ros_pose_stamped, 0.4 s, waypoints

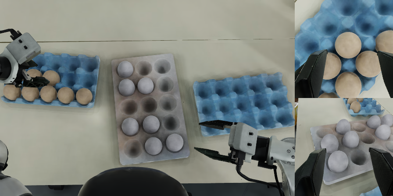R 202 -118 122, 25 92 -29, 97 -24 9, 48. L 364 265 86, 31 -40 -86, -78 -63 1, 55. Camera 65 -3 725, 35 0 -94, 1 -100 0
right_pose: {position: {x: 0.2022, y: -0.1183, z: 0.1218}, orientation: {x: -0.615, y: -0.517, z: -0.490, w: 0.338}}
right_gripper: {position: 0.0475}
left_pose: {position: {x: 0.3636, y: 0.2650, z: 0.0863}, orientation: {x: 0.870, y: -0.415, z: 0.236, w: 0.119}}
left_gripper: {position: 0.0545}

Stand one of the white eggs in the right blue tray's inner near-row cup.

right_pose: {position: {x: 0.1982, y: -0.0633, z: 0.1209}, orientation: {x: -0.636, y: -0.603, z: -0.357, w: 0.323}}
right_gripper: {position: 0.0465}
left_pose: {position: {x: 0.3076, y: 0.2557, z: 0.0998}, orientation: {x: 0.781, y: -0.445, z: 0.380, w: 0.220}}
left_gripper: {position: 0.0817}
